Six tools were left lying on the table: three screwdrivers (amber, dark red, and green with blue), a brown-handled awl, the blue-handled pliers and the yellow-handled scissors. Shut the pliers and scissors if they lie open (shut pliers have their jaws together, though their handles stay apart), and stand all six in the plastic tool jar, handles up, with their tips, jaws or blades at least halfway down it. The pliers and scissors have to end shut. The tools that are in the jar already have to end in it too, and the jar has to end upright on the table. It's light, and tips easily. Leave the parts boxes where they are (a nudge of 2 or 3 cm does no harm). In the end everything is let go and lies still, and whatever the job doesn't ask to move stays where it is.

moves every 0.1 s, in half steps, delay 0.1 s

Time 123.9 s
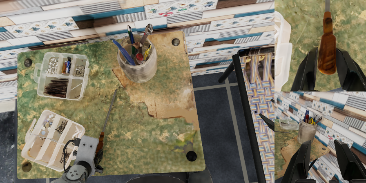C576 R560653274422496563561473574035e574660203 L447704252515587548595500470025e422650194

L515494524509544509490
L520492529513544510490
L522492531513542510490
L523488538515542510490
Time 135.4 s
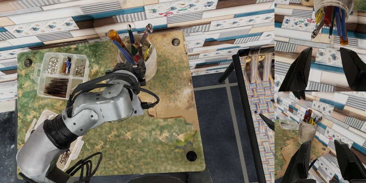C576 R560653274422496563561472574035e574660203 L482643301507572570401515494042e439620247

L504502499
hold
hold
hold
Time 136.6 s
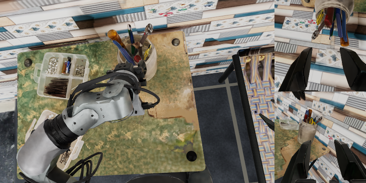C576 R560653274422496563561472574035e574660203 L482644301508572569401516494042e439620247

hold
hold
hold
hold
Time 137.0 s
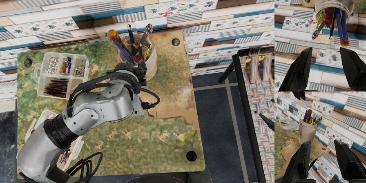C576 R560653274422496563561472574035e574660203 L483644301508572569401516494042e439620247

done
